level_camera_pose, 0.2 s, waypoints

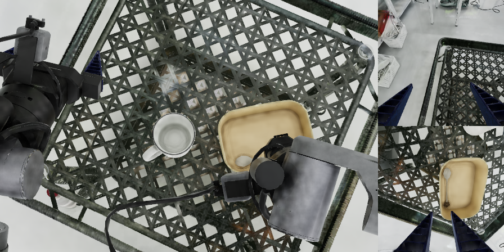R 157 1002 107, -3 99 15, -20 -16 97, 34. L -201 911 294, 21 57 79, 97 -2 -24, 103. Camera 1118, 0 98 18, 100 0 0
R539750277497599515480484597034 L450728324521557579597498476103

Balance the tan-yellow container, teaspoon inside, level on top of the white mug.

R539751276497599516480484597034
